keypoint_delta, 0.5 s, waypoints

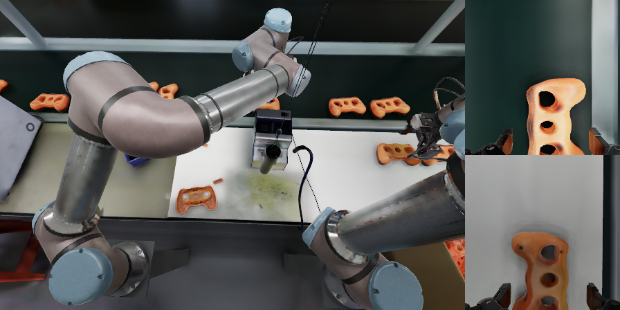R 618 688 333, 0 100 0, 4 0 100, 88. L 122 692 577, 0 100 0, -4 0 -100, 87. Camera 757, -2 92 40, 100 2 0

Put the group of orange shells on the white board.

R500501500 L358454510500500495500500504
